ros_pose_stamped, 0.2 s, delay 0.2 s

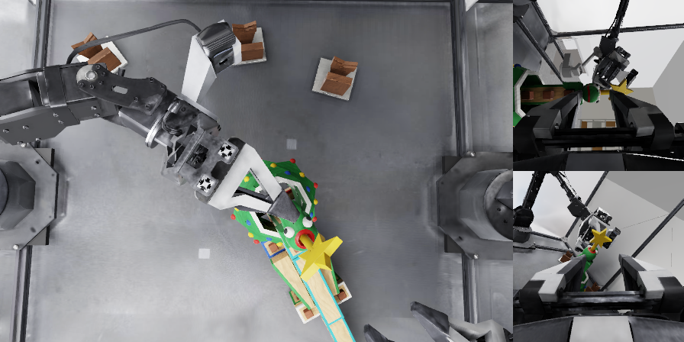R -113 -138 389, 63 77 13, 56 -56 61, 46. L -9 -41 356, -51 -85 -9, -10 -5 99, 39. Camera -7 -11 712, 9 -1 -100, 2 -100 1
right_pose: {position: {x: -0.1127, y: -0.1385, z: 0.3892}, orientation: {x: -0.473, y: -0.460, z: -0.747, w: 0.082}}
right_gripper: {position: 0.0465}
left_pose: {position: {x: -0.0090, y: -0.0414, z: 0.3560}, orientation: {x: 0.707, y: -0.219, z: -0.159, w: 0.654}}
left_gripper: {position: 0.0393}

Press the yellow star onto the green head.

right_pose: {position: {x: -0.1125, y: -0.1385, z: 0.3893}, orientation: {x: -0.473, y: -0.460, z: -0.747, w: 0.082}}
right_gripper: {position: 0.0466}
left_pose: {position: {x: -0.0092, y: -0.0404, z: 0.3523}, orientation: {x: 0.710, y: -0.216, z: -0.164, w: 0.650}}
left_gripper: {position: 0.0397}
